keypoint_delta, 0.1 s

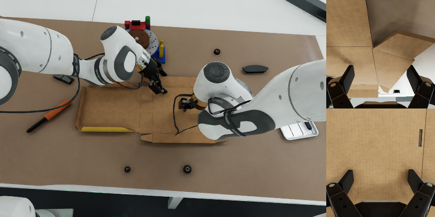R 164 833 461, 0 98 21, 100 0 0, 87. L 42 827 580, 58 82 0, 0 0 100, 87. Camera 837, 3 87 49, 100 -4 0

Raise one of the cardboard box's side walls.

R498505502505500498496500498 L500500499499499505499499496
